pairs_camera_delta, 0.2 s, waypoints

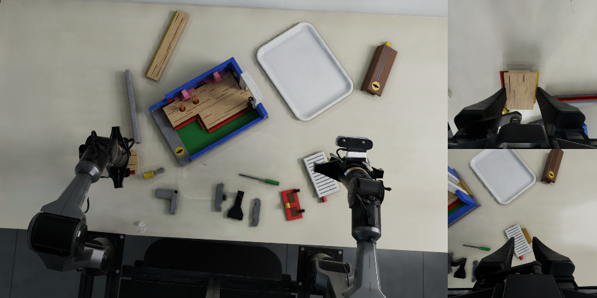R 301 32 1165, 3 -27 96, 100 9 0, 37. L -283 32 1285, 1 14 99, -8 -99 14, 59. Camera 1315, 0 -14 -99

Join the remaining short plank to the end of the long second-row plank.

R: position x=+0 y=+0 z=+0 rotation rx=+0.1 ry=-0.1 rz=+0.1 grip=+1 | L: position x=-1 y=-5 z=-1 rotation rx=+0.3 ry=-0.1 rz=-0.7 grip=-40
